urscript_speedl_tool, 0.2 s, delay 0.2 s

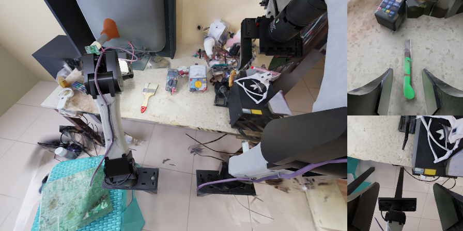R 238 244 342, 2 86 51, 100 0 -4, 87. L -402 541 584, -93 36 9, 10 1 99, 46. Camera 568, -2 83 56, 100 2 0

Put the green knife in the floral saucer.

speedl(in_tool([0.000, 0.000, 0.000, 0.00, 0.00, 0.00]), a=5) # right
rq_move(1) # right
speedl(in_tool([-0.013, 0.010, 0.052, 0.06, -0.04, 0.01]), a=5) # left
rq_move(118) # left
